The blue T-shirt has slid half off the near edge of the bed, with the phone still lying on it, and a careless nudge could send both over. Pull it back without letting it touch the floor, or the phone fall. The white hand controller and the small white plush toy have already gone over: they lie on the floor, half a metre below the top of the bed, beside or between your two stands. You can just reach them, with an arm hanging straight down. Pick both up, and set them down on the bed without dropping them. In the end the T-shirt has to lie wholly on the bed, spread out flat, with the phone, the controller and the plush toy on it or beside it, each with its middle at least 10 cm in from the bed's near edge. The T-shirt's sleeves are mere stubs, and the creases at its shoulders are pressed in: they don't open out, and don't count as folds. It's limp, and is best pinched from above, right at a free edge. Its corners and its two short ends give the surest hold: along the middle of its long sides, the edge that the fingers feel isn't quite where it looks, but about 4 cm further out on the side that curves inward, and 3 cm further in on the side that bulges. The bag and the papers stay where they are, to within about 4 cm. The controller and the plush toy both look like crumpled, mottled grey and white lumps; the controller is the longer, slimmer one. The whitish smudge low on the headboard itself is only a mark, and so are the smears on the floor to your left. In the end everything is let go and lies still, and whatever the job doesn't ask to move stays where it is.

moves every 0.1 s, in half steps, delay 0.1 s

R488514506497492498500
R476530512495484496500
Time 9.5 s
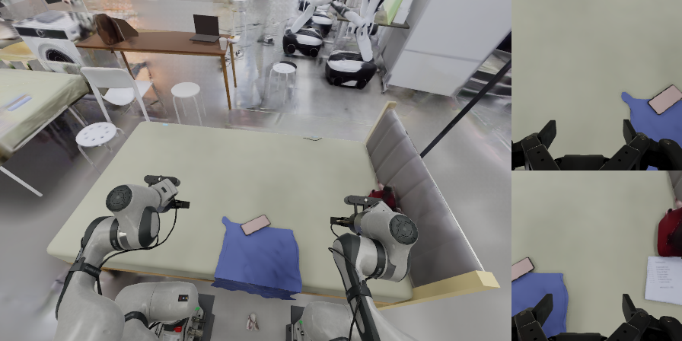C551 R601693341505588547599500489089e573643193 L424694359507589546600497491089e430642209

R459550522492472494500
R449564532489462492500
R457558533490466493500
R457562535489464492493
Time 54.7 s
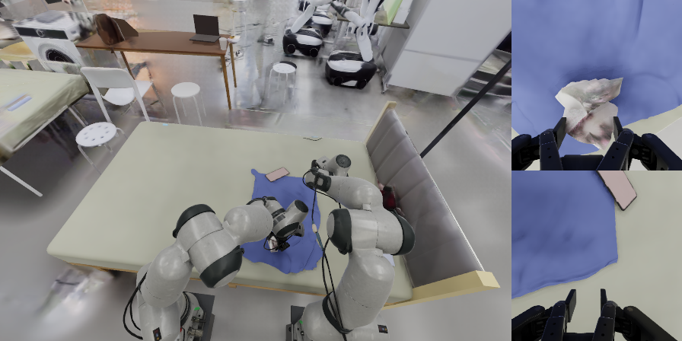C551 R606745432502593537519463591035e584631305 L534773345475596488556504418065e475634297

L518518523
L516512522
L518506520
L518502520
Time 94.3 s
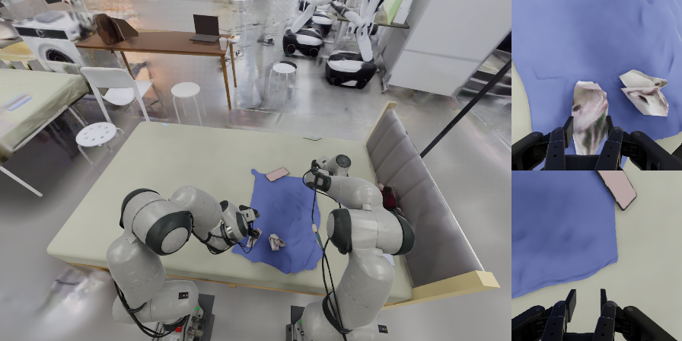C551 R606745432502593537519463591035e584631305 L509775357542591501579464450050e440624309

L498498499500502500521
L498498496500502500512
L498500496
L498500496
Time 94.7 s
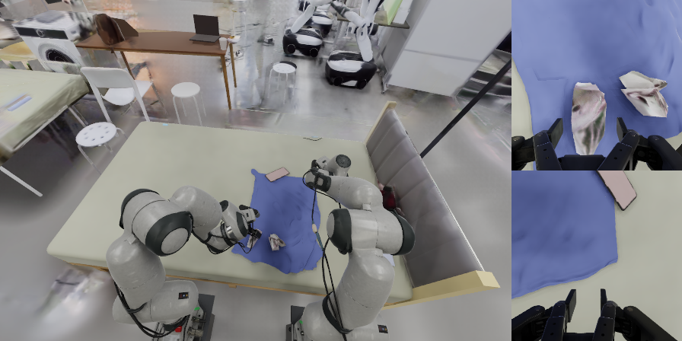C551 R606745432502593537519463591035e584631305 L509775357541591501579465450074e440624308

L499502494
L499502494
L499502494
L499502494
L499502494
L498500496
L491482499
L484464498
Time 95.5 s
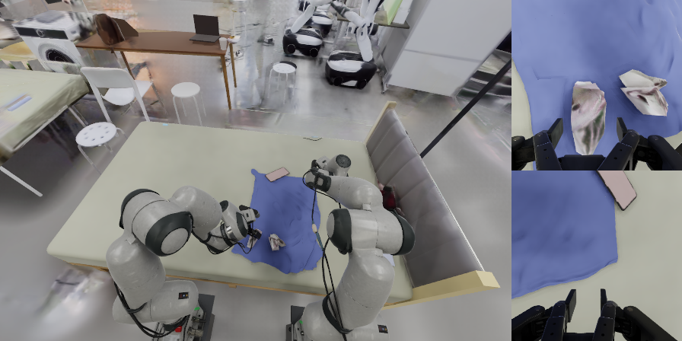C551 R606745432502593537519463591035e584631305 L509775356542591500579464450074e440623306

L472432502
L462404502
L462382502
L464368499504496505500
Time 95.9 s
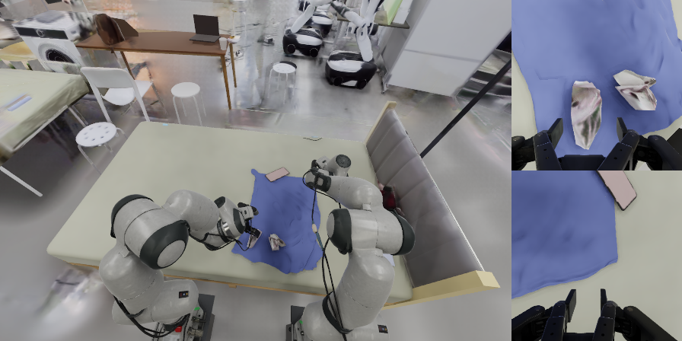C551 R606745432502593537519463591035e584631305 L507765357544590498577462449074e441619294

L474374496504496508500
L478384496504496508500
L482422497504494505500
L483454500502494504500
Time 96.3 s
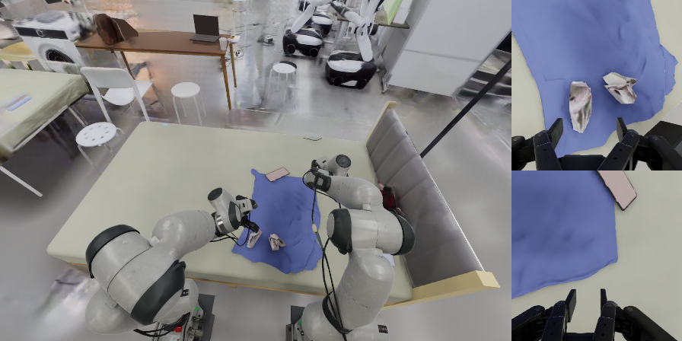C551 R606745432502593537519463591035e584631305 L505750356542591499577464448074e444616274

L486480502
L492494504
L498496506
L501496508
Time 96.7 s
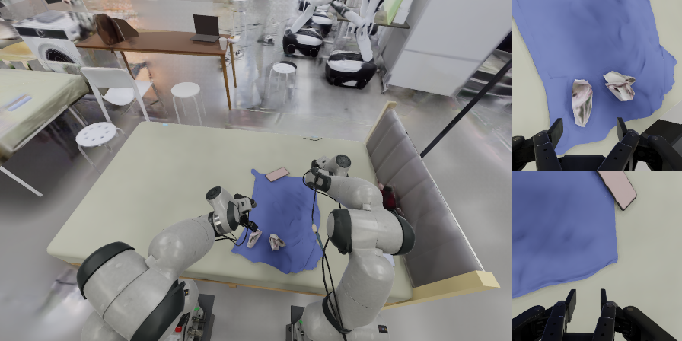C551 R606745432502593537519463591035e584631305 L503746356540592500578466448074e445616266

L503496507
L505496506
L506496505
L508496503
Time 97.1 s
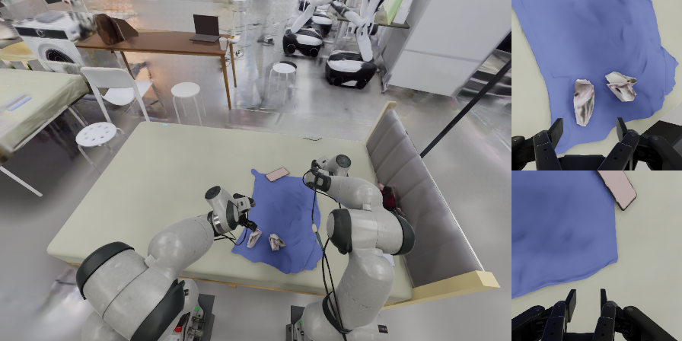C551 R606745432502593537519463591035e584631305 L502746356540592501579466450074e445616266

L508498503
L508498503
L506500502
L504500501
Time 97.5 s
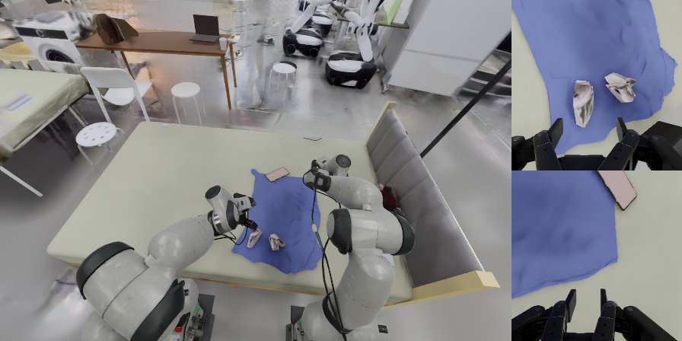C551 R606745432502593537519463591035e584631305 L503746357541591501579465450074e445616266

hold
hold
hold
hold
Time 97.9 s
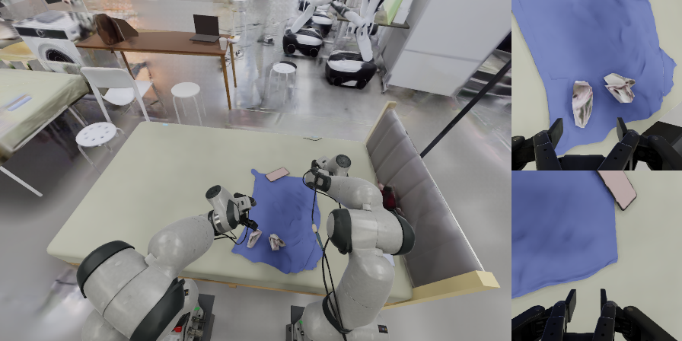C551 R606745432502593537519463591035e584631305 L504746357541591500579465450074e445616267

hold
hold
hold
hold
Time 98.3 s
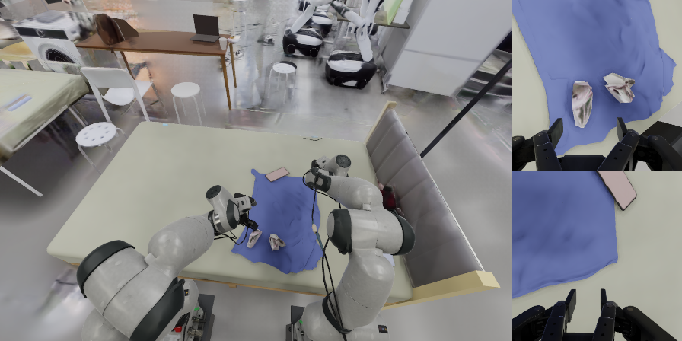C551 R606745432502593537519463591035e584631305 L504746357541591500579465450074e445616267

hold
hold
hold
hold
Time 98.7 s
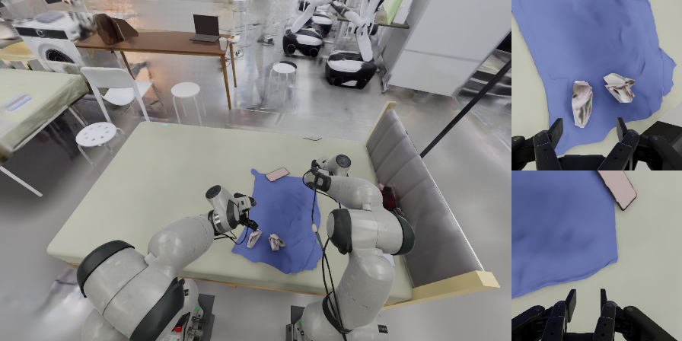C551 R606745432502593537519463591035e584631305 L504746357541591500579465450074e445616267

hold
hold
hold
hold
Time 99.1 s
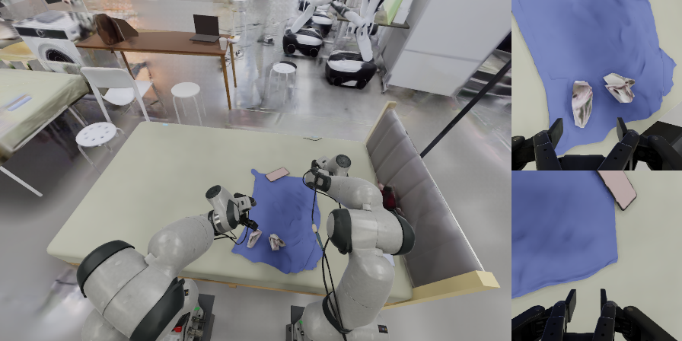C551 R606745432502593537519463591035e584631305 L504746357541591500579465450074e445616267

done
